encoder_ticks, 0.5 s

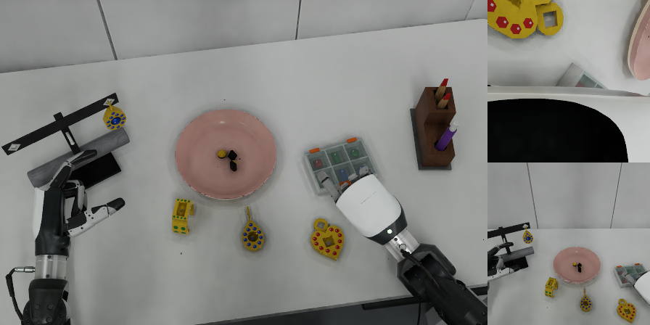R joints -4 -38 32 -5 -82 7 -18, 446 -185 41, 53 30 -80, 48 67 57, 78, tips -64 102 176, -56 203 165, -41 122 106, -58 127 97, -85 124 93. L joints -2 21 4 -5 -15 2 -9, 463 231 177, 35 -93 11, 90 37 21, 84, tips -4 100 189, -5 205 180, 5 124 115, 23 129 113, 45 130 116. Camera -3 63 1093, 45 -7 -89, -14 -99 0
2003,1621,2416,1986,1111,2122,1848,78,-64,102,176,-56,203,165,-41,122,106,-58,127,97,-85,124,93,2024,2290,2090,1986,1876,2069,1949,84,-4,100,189,-5,205,180,5,124,115,23,129,113,45,130,116

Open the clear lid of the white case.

1958,1618,2400,1970,1132,2102,1898,75,-64,102,176,-56,204,165,-41,122,106,-58,127,97,-85,124,93,2024,2290,2090,1986,1876,2069,1949,89,-4,100,189,-5,205,180,5,124,115,23,129,113,45,130,116
